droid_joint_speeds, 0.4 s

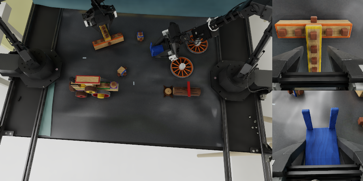R joints -41 18 50 -69 -50 23, 126 -92 37, -22 84 -50, 97 26 1, 49. L joints 42 10 22 -15 63 115, 204 173 80, -22 -11 -97, -42 91 0, 42. Camera -307 -14 811, 27 1 -96, 7 -100 1

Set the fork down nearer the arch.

[-0.02, 0.01, 0.01, 0.00, -0.02, -0.01, 0.91, 0.00, 0.00, 0.00, 0.00, 0.00, 0.00, 0.35]
